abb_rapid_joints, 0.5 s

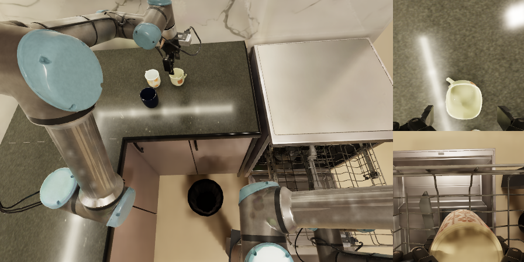R joints 7 -33 142 -199 -88 -91, 234 -581 628, 4 1 -100, -31 95 0, 80. L joints -96 -113 -96 -61 90 -92, 618 206 968, 0 0 -100, -100 -9 0, 88. Camera 33 -155 1662, 40 21 -89, 33 -94 -7
T_ROB_R: MoveAbsJ [7.0,-33.2,141.7,-198.7,-87.9,-90.8], vmax, fine, tool0;
T_ROB_R: g_MoveTo 80.1;
T_ROB_L: MoveAbsJ [-96.4,-113.1,-95.7,-61.0,89.9,-91.5], vmax, fine, tool0;
T_ROB_L: g_MoveTo 87.6;

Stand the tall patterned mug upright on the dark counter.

T_ROB_R: MoveAbsJ [3.5,-44.5,139.6,-167.1,-77.8,-83.4], vmax, fine, tool0;
T_ROB_R: g_MoveTo 39.1;
T_ROB_L: g_MoveTo 87.4;
